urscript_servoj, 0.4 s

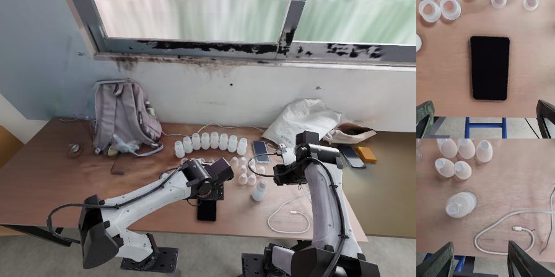R joints -11 74 79 -79 -5 -17, 251 -263 219, 28 4 -96, 12 -99 0, 53. L joints -53 82 74 -71 -16 -54, 203 34 174, 33 1 -94, 4 -100 0, 97. Camera -87 -3 799, 67 4 -74, 6 -100 0
servoj([-0.1940, 1.2984, 1.3812, -1.3805, -0.0919, -0.3033]) # right
rq_move(118) # right
servoj([-0.9337, 1.4272, 1.2911, -1.2387, -0.2792, -0.9446]) # left
rq_move(2) # left

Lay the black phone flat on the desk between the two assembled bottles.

rq_move(115) # right
servoj([-0.9411, 1.4029, 1.3622, -1.3089, -0.3404, -0.9394]) # left
rq_move(0) # left
